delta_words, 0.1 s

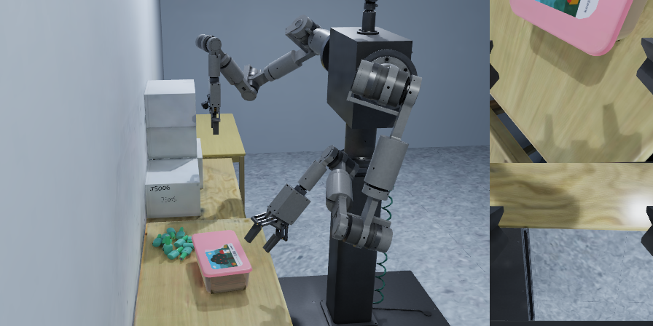R -121 682 2248, -1 100 1, -13 -1 99, 74. L 35 823 1537, -61 77 -18, 63 62 48, 74. Camera 972, 0 34 94, 100 0 0

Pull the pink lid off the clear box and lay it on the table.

R right 0 L down 8 near 1 tipnear 2 tipleft 2
